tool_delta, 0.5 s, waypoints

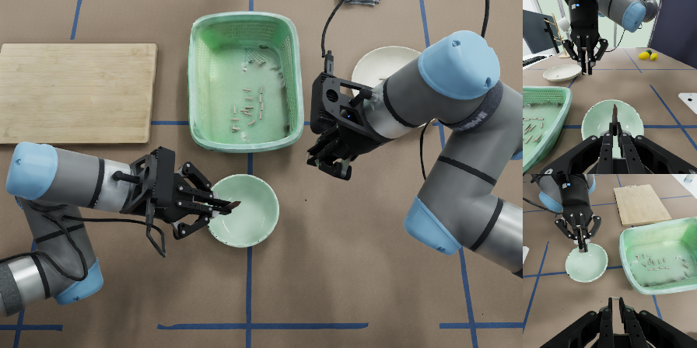R 100 676 283, -43 91 1, 9 3 100, 16. L -59 717 204, 82 58 -1, -1 0 -100, 11. Camera 796, 1 94 35, 100 -1 0

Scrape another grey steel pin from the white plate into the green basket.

R583412555502520490484 L500500500500500500490
